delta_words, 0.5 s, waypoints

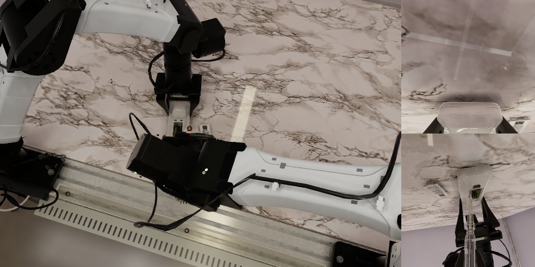R -14 587 243, -9 72 69, -99 -14 1, 11. L -35 686 355, 0 94 -34, 100 -2 -4, 51. Camera 701, 2 92 40, 100 -2 0

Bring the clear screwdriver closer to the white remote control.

R right 1 down 8 away 10 tipaway 1 cw 2 tipleft 1 close 11 L left 7 down 5 near 3 cw 1 tipleft 2 close 21
